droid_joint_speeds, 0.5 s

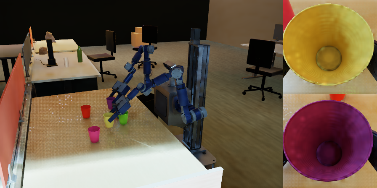R joints -89 -84 137 -121 130 33 67, 505 -176 98, 69 19 -70, 27 -96 0, 75. L joints -80 99 55 -109 -129 25 -72, 586 126 98, 71 -8 -70, -10 -99 1, 74. Torso joints 185. Base. Camera 913 1705 854, -31 -89 -34, -94 33 0

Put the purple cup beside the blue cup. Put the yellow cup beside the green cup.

[0.06, -0.06, 0.05, -0.05, 0.02, -0.02, 0.11, 0.40, -0.20, 0.08, -0.03, -0.17, -0.08, 0.01, -0.19, 0.40, 0.000, 0.000, 0.000, 0.000]
